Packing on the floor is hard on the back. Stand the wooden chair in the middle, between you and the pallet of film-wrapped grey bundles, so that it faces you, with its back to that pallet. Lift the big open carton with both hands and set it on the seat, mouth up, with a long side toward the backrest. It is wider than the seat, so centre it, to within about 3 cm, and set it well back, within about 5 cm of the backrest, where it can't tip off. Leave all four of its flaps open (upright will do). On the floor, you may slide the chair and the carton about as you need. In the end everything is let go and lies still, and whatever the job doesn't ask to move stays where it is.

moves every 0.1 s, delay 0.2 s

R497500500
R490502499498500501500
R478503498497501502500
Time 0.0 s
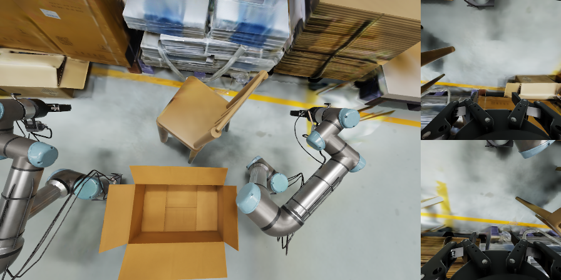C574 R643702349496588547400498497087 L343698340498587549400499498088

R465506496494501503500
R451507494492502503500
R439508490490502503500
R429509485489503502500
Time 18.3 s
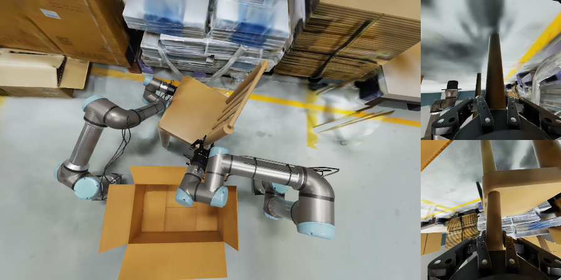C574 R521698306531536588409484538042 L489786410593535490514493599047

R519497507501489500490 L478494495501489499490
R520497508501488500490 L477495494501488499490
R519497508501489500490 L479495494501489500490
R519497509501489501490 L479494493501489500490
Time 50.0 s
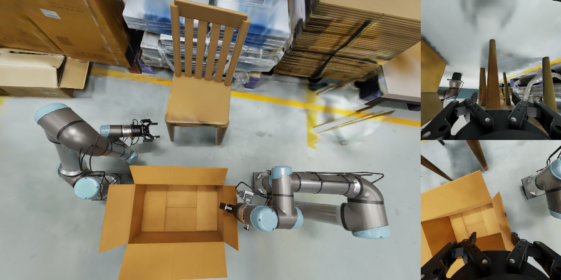C574 R548720216484599499596515476087 L445770338591537519478504597088

R524512438505482508500
R521509450504486507500
R517506464503490505500
R511504477502494504500
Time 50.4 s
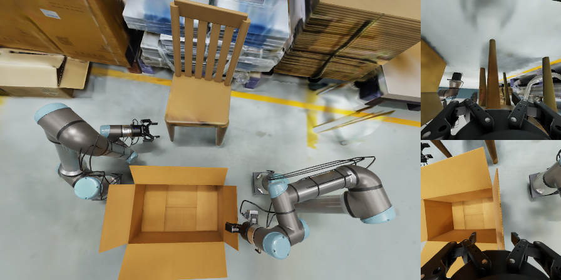C574 R554724199477597500597523494087 L445770338591537519478504597088

R507502487501497502500
R503501493
R502500497
hold
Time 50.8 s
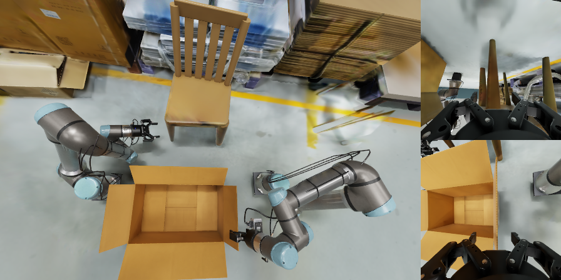C574 R557724194474597501597526499087 L445770338591537519478504597088

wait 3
L501499500
L503494499501502500500
L506487497502503501500
L509478494503506501500
L512469490504508501500
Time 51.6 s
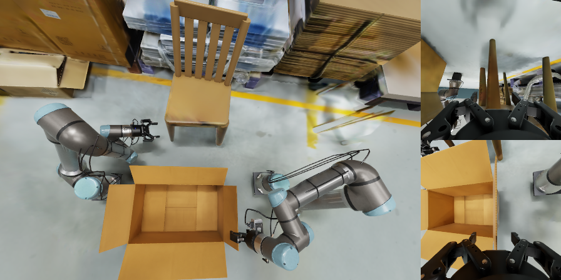C574 R557724193474597501597526499087 L446769338591537518479504598088

L514459486506511501500
L515449481507513501500
L515440475508515501500
L514433469509517501500
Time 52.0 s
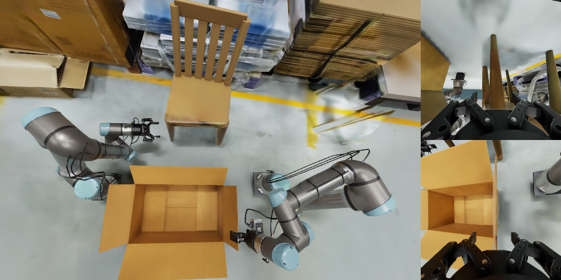C574 R557724193474597501597526499087 L449761335592537513486500599088

L511426462510518500500
L506421456510519500500
L501417450510520499500
L495415444511520498500
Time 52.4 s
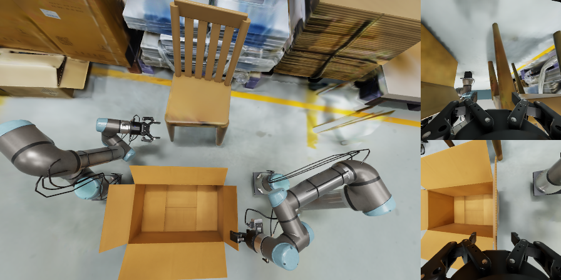C574 R557724193474597501597526499087 L452745328593537503500492600088

L488414438511521498500
L482416434511520497500
L476419431510520497500
L471424430510519496500
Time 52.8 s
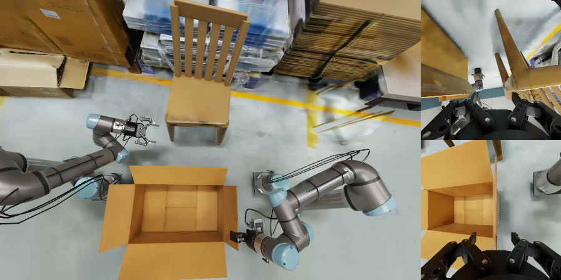C574 R557724193474597501597526499087 L451722312592537489519482597088

L467431430509518496500
L464438432508517496500
L463446436508515496500
L464454442507514496500
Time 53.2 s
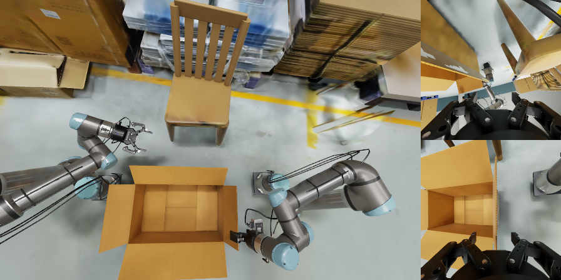C574 R557724193474597501597526499087 L445706297591535479531475592088

L468462450506512496500
L473470459504509497500
L480479470503507498500
L487487481502504498500
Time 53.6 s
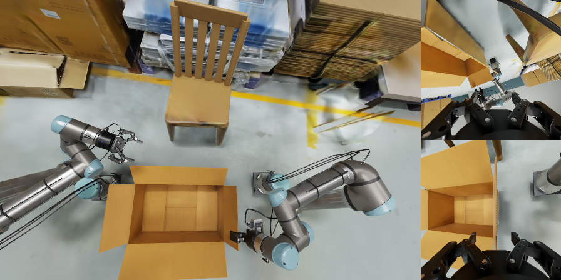C574 R557724193474597501597526499087 L437695282589534470541468586088

L493493489
L496496495
L498498498
hold
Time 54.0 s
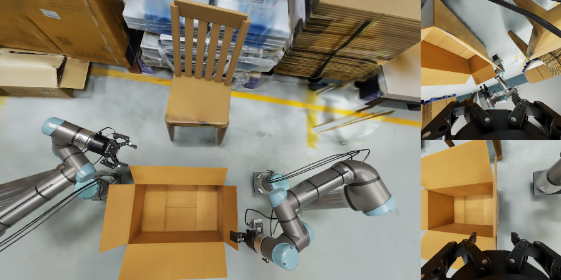C574 R557724193474597501597526499087 L435692279589533468542467584088

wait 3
L501502496500501501500
L502507486500505503500
L502514470500511506500
L501523451501518510500
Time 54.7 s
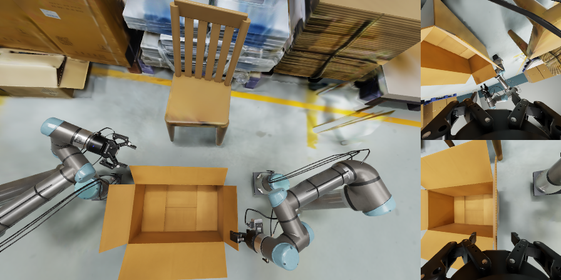C574 R557724193474597501597526499087 L434692278589533468543467584088

L496533432502525513500
L487541417504531516500
L475549406506537518500
L460555402508541519500
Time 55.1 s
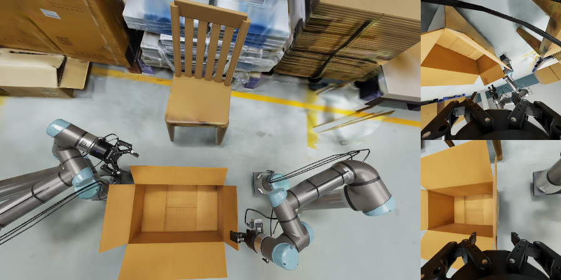C574 R557724193474597501597526499087 L435698266579541455559471576088

L445559404510544520500
L432561412512546519500
L423560425513546518500
L420556440513544516500
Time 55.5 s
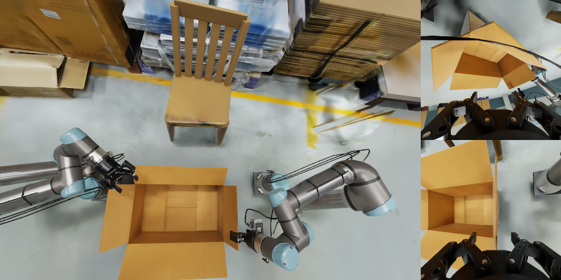C574 R557724193474597501597526499087 L426711241552555435585479549088

L423549456512540514500
L432540470511534511500
L448530482508526508500
L466520490505517505500
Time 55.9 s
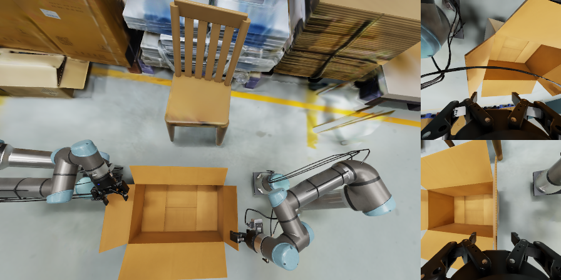C574 R557724193474597501597526499087 L408724226518567428598488514088

L480512496503510503500
L490506498502505502500
L495503499
L498502500
